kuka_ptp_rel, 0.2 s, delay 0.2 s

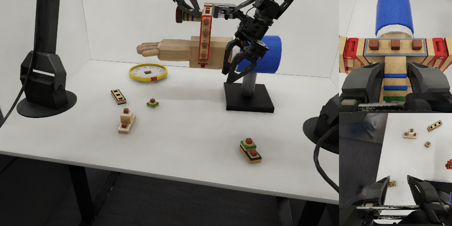R joints 28 -18 44 29 60 -84, 180 -93 221, -10 43 -90, 98 18 -3, 52. L joints -15 22 -14 -46 72 83, 458 29 306, 5 -71 -70, -100 -5 -2, 31. Camera -451 -73 476, 84 17 -52, 20 -98 0

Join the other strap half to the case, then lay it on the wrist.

R: GRIP(52.8)
L: PTP_REL {A1 0.04, A2 -0.01, A3 -0.10, A4 0.01, A5 0.08, A6 -0.03}
L: GRIP(0.0)
